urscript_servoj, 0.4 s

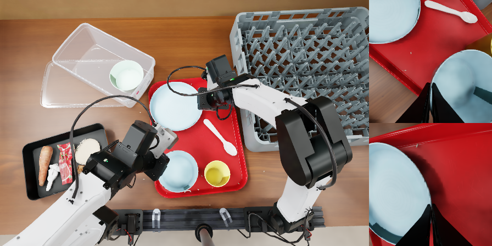R joints 23 116 71 -26 -13 24, 375 -43 31, 19 34 -92, 5 -94 -34, 4. L joints -33 62 32 -35 13 2, 177 85 100, 20 -43 -88, -64 -74 21, 5. Camera 65 29 789, 30 -1 -95, -2 -100 0
servoj([0.4060, 2.0252, 1.2337, -0.4499, -0.2302, 0.4237]) # right
rq_move(245) # right
servoj([-0.5690, 1.0776, 0.5615, -0.6171, 0.2335, 0.0359]) # left
rq_move(241) # left

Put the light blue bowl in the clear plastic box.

rq_move(255) # right
servoj([-0.4960, 1.1073, 0.7259, -0.7089, 0.1368, -0.2030]) # left
rq_move(255) # left
